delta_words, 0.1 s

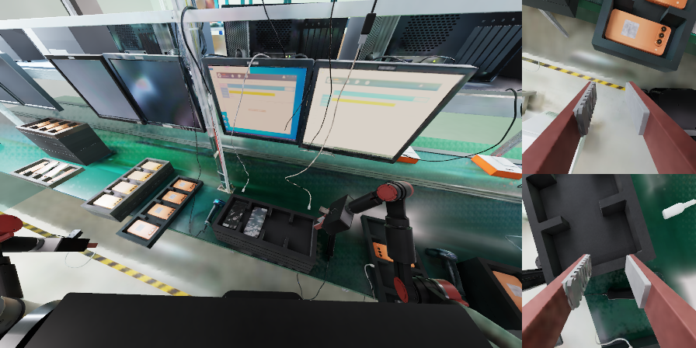R 246 585 317, -37 91 18, 59 8 81, 35. L -736 640 249, 0 94 35, 100 0 0, 30. Base. Head 0 41. Camera 789, 0 68 73, 100 1 0

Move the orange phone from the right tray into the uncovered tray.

R right 39 down 20 away 12 tipnear 1 ccw 2 tipright 3 open 1 L right 0 open 1 B500500500 E500500
